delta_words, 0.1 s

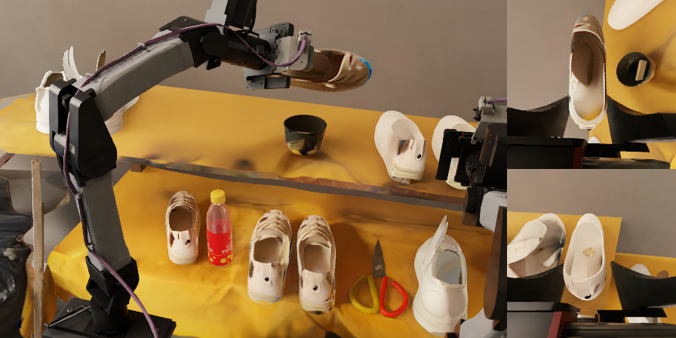R 418 524 891, 16 8 98, 99 1 -16, 86. L 52 374 1013, 72 40 57, -7 86 -51, 67. Camera 827, 0 52 85, 100 0 0

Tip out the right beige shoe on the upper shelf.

R right 0 close 3 L left 4 up 4 ccw 1 tipright 1 close 41
